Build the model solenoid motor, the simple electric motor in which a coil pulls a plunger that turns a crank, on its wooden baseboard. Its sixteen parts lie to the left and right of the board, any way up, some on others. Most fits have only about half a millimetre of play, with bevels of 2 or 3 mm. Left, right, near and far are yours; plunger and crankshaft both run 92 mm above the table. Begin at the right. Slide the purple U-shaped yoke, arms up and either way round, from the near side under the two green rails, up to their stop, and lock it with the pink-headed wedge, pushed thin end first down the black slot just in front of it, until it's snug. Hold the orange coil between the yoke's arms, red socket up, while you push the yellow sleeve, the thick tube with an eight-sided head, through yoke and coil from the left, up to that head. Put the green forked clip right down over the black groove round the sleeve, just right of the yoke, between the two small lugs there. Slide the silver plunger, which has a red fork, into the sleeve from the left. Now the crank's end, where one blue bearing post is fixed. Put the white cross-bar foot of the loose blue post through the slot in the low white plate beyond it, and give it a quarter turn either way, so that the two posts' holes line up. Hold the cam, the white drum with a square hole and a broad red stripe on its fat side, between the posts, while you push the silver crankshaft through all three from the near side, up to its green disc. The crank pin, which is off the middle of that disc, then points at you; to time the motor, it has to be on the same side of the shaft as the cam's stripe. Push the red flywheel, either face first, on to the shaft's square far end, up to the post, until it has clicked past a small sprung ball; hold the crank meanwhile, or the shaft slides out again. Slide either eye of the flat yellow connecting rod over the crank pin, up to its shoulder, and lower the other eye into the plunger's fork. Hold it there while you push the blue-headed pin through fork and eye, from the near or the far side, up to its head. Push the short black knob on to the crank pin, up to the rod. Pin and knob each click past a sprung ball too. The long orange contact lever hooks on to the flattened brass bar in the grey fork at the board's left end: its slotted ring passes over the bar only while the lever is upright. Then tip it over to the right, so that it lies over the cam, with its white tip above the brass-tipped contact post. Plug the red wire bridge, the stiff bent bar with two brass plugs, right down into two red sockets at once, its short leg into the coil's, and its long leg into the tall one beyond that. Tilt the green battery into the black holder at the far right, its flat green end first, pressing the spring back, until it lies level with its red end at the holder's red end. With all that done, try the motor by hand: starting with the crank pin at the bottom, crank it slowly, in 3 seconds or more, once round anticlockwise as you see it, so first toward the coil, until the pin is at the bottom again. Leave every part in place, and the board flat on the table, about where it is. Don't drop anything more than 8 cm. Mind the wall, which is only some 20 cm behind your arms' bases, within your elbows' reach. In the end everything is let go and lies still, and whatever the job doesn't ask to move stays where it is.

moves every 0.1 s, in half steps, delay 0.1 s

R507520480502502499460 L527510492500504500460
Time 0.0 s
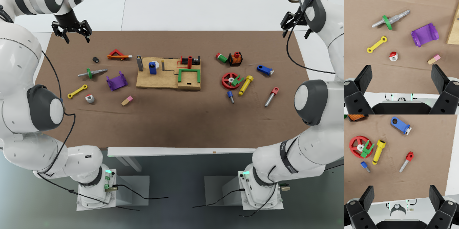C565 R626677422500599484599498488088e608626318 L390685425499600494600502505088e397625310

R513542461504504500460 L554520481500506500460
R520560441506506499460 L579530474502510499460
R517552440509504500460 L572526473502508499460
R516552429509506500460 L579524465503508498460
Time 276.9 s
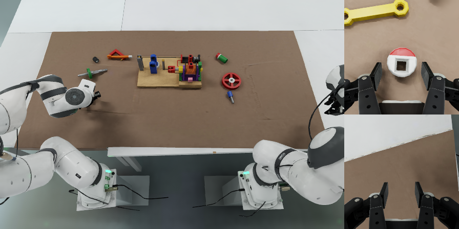C565 R677729364502600500471501404047e605626275 L381759393478587544588498548063e364631282

L497512523
L495516516
L495520507
L493522499496496505500
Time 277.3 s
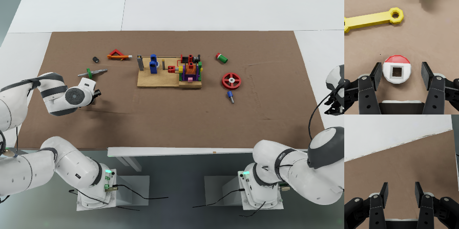C565 R677729364502600500471501404047e605626275 L381758396479586547588496547063e365630284

L492520493495496503500
L493514492
L496506493
L497500495
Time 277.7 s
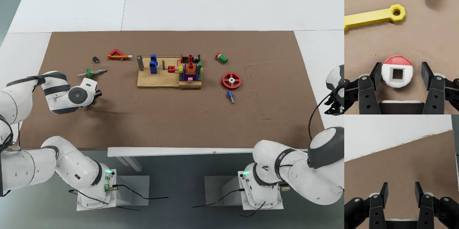C565 R677729364502600500471501404047e605626275 L380761397476586544588499548063e368628289

L500496496
L501496497
L501496497
L502498499
hold
L501500502
L503492496
L505484493502502499500
L511464483
L515446473
L515426462
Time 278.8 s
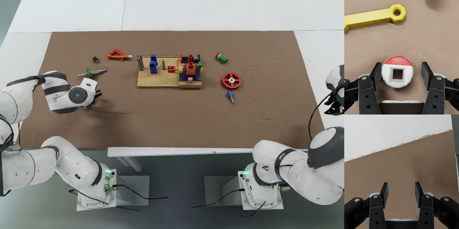C565 R677729364502600500471501404047e605626275 L381760397476586544588499548063e368629288

L517414452
L515388448
L516368447
L513396454
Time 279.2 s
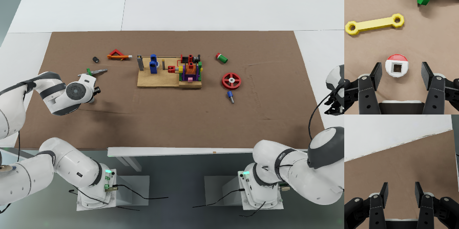C565 R677729364502600500471501404047e605626275 L382748395475587544587500549063e364633273

L510434460
L507474464
L508498468
L506504474494502501500
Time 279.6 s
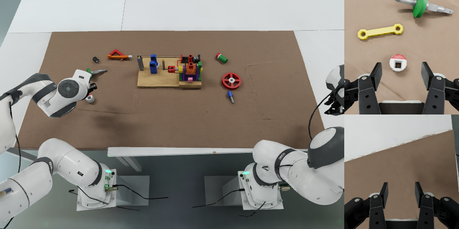C565 R677729364502600500471501404047e605626275 L383737392477585547587497549063e358642259

L503504477494502501500
L503500480
L500496488
L500496491
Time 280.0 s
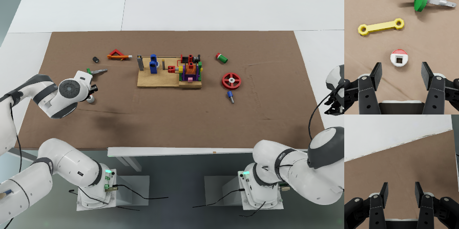C565 R677729364502600500471501404047e605626275 L384738390476587544588499548063e358643258

L500496496
hold
hold
hold
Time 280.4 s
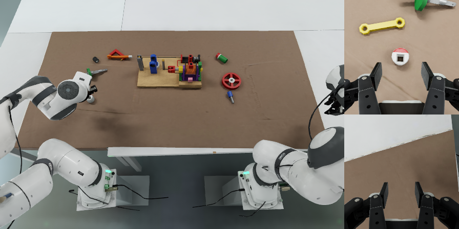C565 R677729364502600500471501404047e605626275 L384737389477586545588499548063e358644255

hold
hold
L499502503495514507500
L499504503492528514500
L501504502488538520500
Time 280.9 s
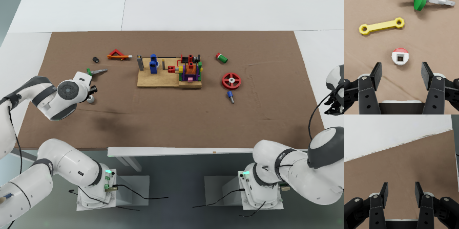C565 R677729364502600500471501404047e605626275 L384737389477586545589501545063e357645255

L501504502488544523500
L502506503488546523500
L505506504488548523500
L506506503488548523500
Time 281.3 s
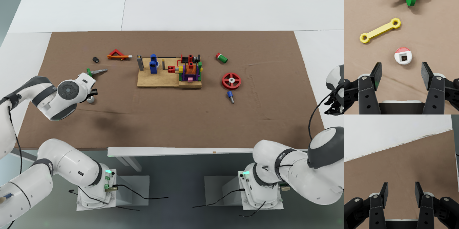C565 R677729364502600500471501404047e605626275 L383738388476587544596514524063e357645255

L507506505488548523500
L506504506488550523500
L505502509490550524500
L503502510490550524500
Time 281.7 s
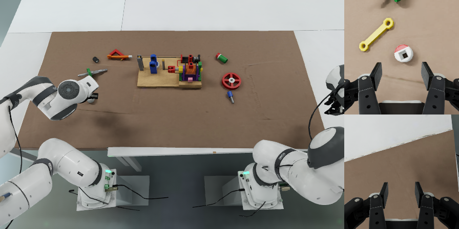C565 R677729364502600500471501404047e605626275 L384739388477588542596526499063e356645256

L503500510490550524500
L503502510491550525500
L501502511491550525500
L501502511491550525500
